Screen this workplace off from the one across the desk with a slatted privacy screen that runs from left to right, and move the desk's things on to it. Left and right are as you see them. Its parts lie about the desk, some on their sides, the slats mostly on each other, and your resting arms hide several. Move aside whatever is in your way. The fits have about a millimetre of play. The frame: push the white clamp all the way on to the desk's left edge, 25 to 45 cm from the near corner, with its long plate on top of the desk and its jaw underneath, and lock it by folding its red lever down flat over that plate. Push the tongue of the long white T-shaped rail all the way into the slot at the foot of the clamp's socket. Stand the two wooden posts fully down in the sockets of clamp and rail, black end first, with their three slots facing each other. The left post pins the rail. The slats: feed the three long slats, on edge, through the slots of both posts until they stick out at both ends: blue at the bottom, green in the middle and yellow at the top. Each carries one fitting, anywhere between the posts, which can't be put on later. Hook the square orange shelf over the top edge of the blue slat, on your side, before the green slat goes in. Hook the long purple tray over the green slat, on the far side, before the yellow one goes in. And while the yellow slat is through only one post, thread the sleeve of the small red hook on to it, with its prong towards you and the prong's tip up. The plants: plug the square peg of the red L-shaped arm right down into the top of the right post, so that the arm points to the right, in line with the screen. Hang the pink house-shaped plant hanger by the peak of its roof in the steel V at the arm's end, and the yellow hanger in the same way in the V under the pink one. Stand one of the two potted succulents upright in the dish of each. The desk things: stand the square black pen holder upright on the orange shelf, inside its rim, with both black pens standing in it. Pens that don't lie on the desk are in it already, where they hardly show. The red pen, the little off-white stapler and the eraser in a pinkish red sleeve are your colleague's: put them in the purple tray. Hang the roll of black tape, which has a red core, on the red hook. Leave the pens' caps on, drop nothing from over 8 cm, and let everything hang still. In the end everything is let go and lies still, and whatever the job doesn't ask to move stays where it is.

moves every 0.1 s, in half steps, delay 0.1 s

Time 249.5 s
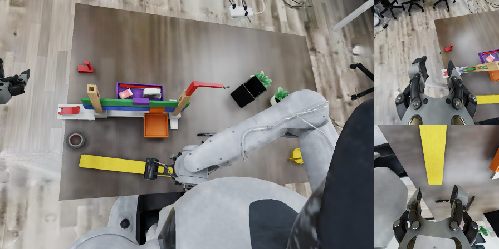C569 R544706258500600500508500600075e609611290 L427653319510557582599500488047e428601188

R503506492
R500502496
hold
hold
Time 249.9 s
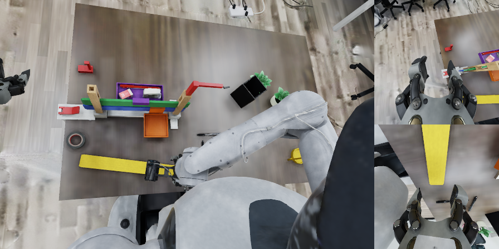C569 R545708257500600500508500600075e609613289 L427653319510557582599500488047e428601188

hold
R500520498
R500540498
R504546496
R502542498
R502526498
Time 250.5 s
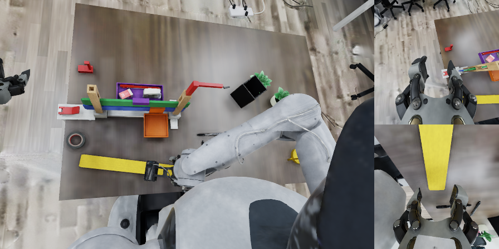C569 R545715257500600500508500600075e608616288 L427653319510557582599500488047e428601188

R502514498
R500504500498500498460
R500502500498500498460
R500500500500500500460
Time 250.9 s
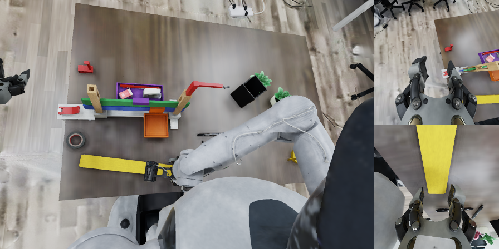C569 R545717257500600500508500600044e608617288 L427653319510557582599500488047e428601188

R498500498500500500460
R500500498500500500460
R500500500500500500460
hold
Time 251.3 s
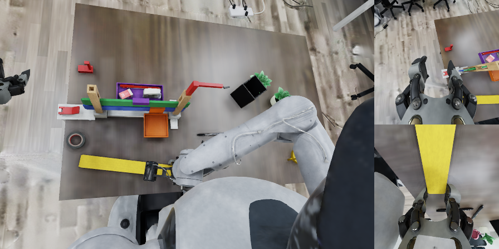C569 R545717257500600500508500600044e608617288 L427653319510557582599500488047e428601188

R500484500
R500472500
R500452500
R500442502
R498460504e512488503
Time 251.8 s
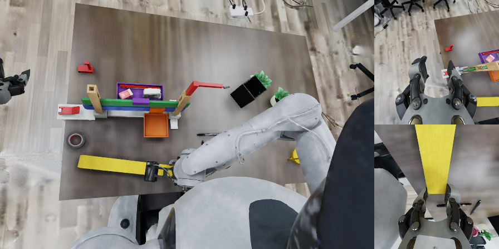C569 R545709256501600499508501600044e609614289 L427653319510557582599500488047e428601188

R500486504e510502501
hold
hold
hold
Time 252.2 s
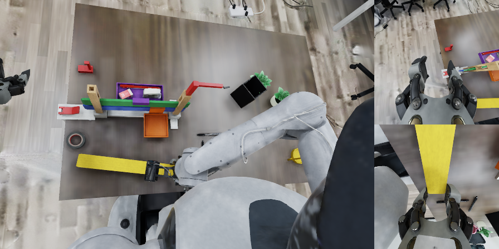C569 R546706257501600501508499600044e611610290 L427653319510557582599500488047e428601188

hold
R511458513510498499490
R522416527522494500490
R525422544522490504490
R530448556518488505490
R534462562516490505490
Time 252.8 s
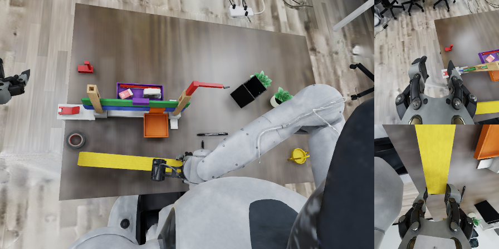C569 R550694264498599513502487599044e614602291 L427653319510557582599500488047e428601188

R525476540510494503490
R527478540510496503490
R532476552512492505490
R540472561515492507490
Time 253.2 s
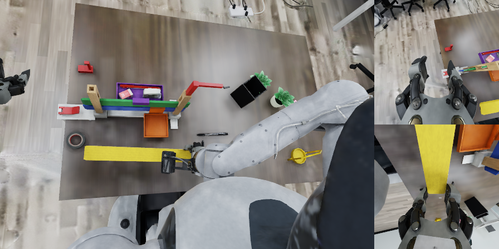C569 R556688274493597522496478597044e625594290 L427653319510557582599500488047e428601188

R529482542508498503490
R531480540508498503490
R535476548511494507490
R544472557513494507490
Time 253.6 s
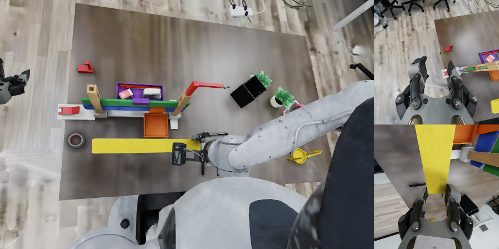C569 R563684283488595528493471595044e636588288 L427653319510557582599500488047e428601188

R531482540508496503490
R533480538508498505490e560490474
R539474543511496509490e580490462
R550472553511496509490
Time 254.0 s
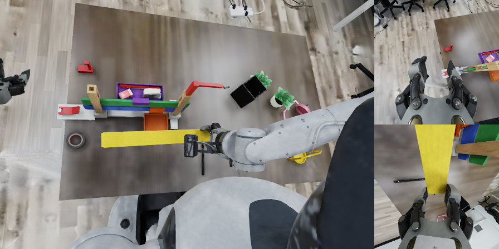C569 R569679291482592534490464593044e648584282 L427653319510557582599500488047e428601188

R535482536506498506490
R537480536506500506490
R543474539509496509490
R554468550513498511490
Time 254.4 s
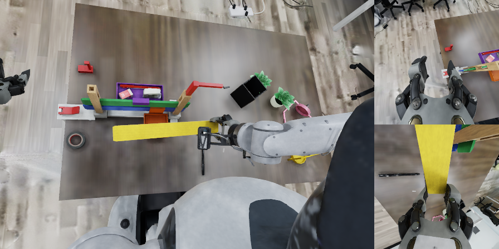C569 R576676298477590538489459591044e660582274 L427653319510557582599500488047e428601188

R538478533509502507490
R538478529506502506490
R544470533509498509490
R555464544511500511490e572530411
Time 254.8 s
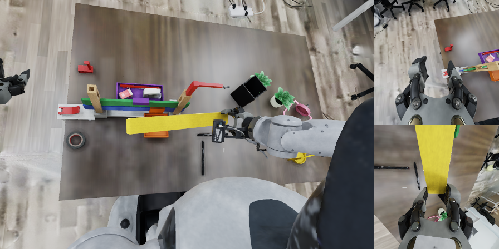C569 R585670305470585543489452587044e673584261 L427653319510557582599500488047e428601188

R538476529507502508490e546528439
R540476527507504510490
R548468531509500509490
R561464538511502511490
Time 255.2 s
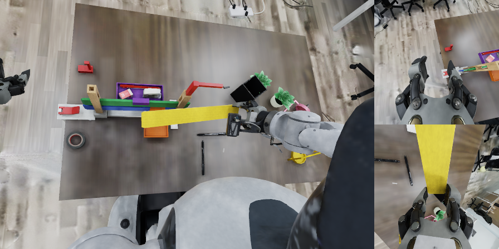C569 R594664311465581547491447584044e682590246 L427653319510557582599500488047e428601188

R540474527507504510490
R544476521507504510490
R552468522509500511490
R564462530511506513490
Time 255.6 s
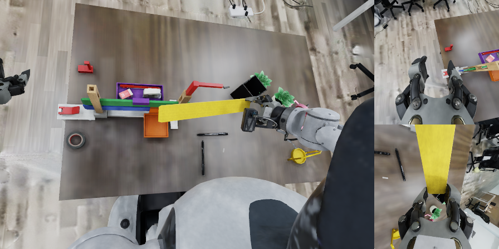C569 R603659315460576552494442581044e686598232 L427653319510557582599500488047e428601188

R544472521509506509490
R543472517509506509490
R553468514511504511490
R568462519513506513490
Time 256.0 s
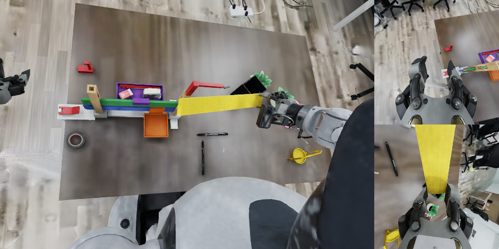C569 R611654318457570556498437578044e687606220 L427653319510557582599500488047e428601188

R547474513509506509490e495522454
R549474507509508507490e493516454
R556474498511506507490
R570468501513510511490
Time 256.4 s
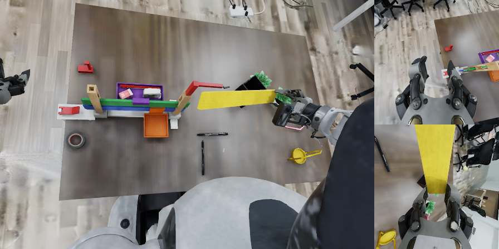C569 R623647319455562564505430572044e685614208 L427653319510557582599500488047e428601188

R548480501507508508490
R550482493510510505490e486504449
R557478484517510507490e477504431
R570482475515514507490
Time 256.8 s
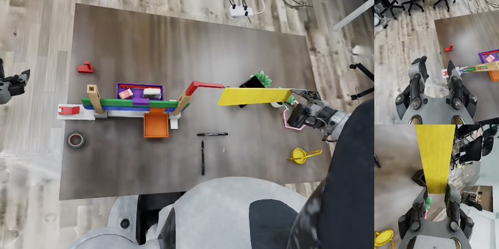C569 R634642317456554572513424564044e680618196 L427653319510557582599500488047e428601188

R545490485508510505490
R540496475514514503490
R548500463522520500490e448504409
R538504465514516503490e457496429
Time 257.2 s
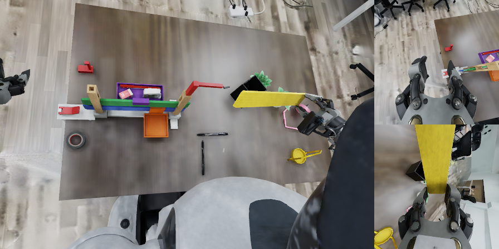C569 R642641313463544582519418553044e674620184 L427653319510557582599500488047e428601188

R522520464514516497490
R516524465526522492490
R499542462525522490490
R488550471523520488490
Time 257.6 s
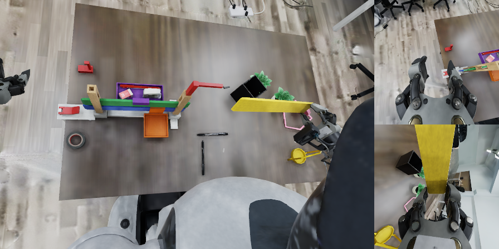C569 R646645307478532592519409536044e664621172 L427653319510557582599500488047e428601188

R475554488523516486490e479504483
R470556498523514486490e498516504
R465562516523510484490
R466562534525508482490
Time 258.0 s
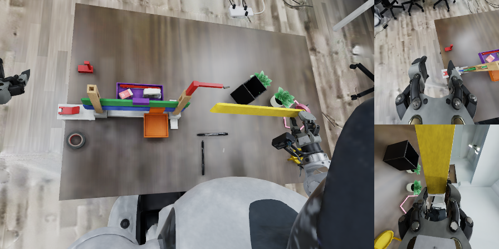C569 R642656308493513599507401513043e660626171 L427653319510557582599500488047e428601188

R478538528513504489490
R490532533508500493490
R499530542512500493490
R503534544510500493490e514540553
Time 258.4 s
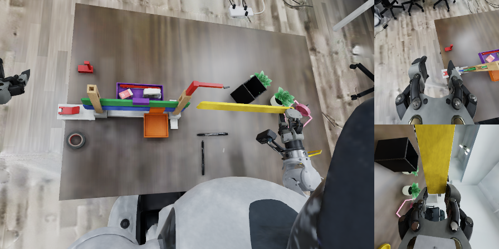C569 R640663314495506600502400506043e661634177 L427653319510557582599500488047e428601188

R501528538508500493490e513530545
R500520528506500494490
R495516518
R491514513502500500490
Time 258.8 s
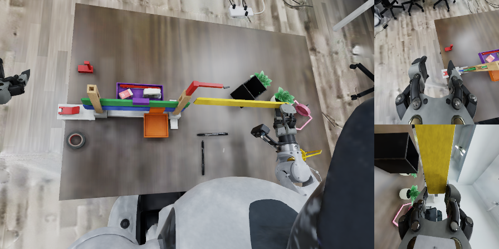C569 R640667319495502600498400502043e662640184 L427653319510557582599500488047e428601188

R491514511
R493514509
R492510507
R492510507502500500490
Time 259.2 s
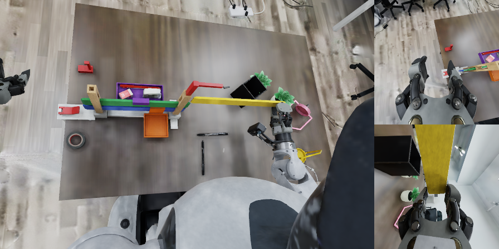C569 R638670321495501600498400501043e661642186 L427653319510557582599500488047e428601188

R493512509
R496510506
R498504502
hold
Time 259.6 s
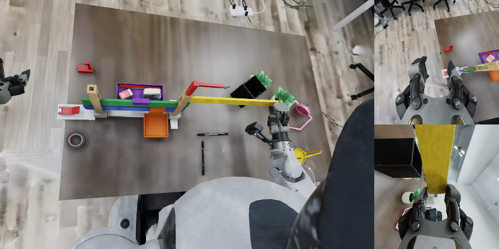C569 R637671322495501600498400501043e660644187 L427653319510557582599500488047e428601188

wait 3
R492498501
R482494501502498500490
R478494502
R480496499
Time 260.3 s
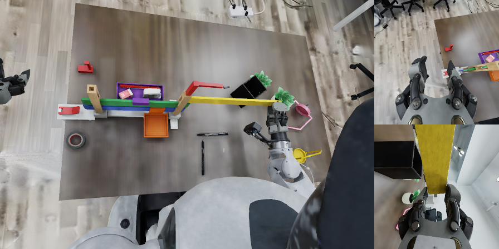C569 R634671322494500600498400500043e660645187 L427653319510557582599500488047e428601188

R478498500
R476500500
R468498498
R460500497
